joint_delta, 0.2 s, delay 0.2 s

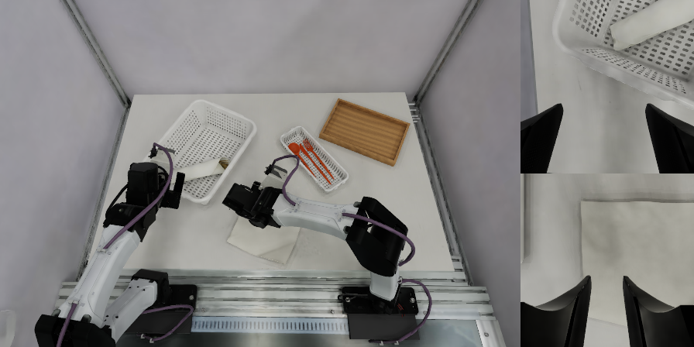R joints 62 108 78 -41 34 80, 247 35 91, 62 0 -79, -31 -92 -24, 32. L joints -8 53 40 -29 -15 11, 273 318 167, 75 14 -64, -7 -95 -30, 85. Camera -129 -3 983, 48 3 -87, 2 -100 -3

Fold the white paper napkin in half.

R515549554488512534499
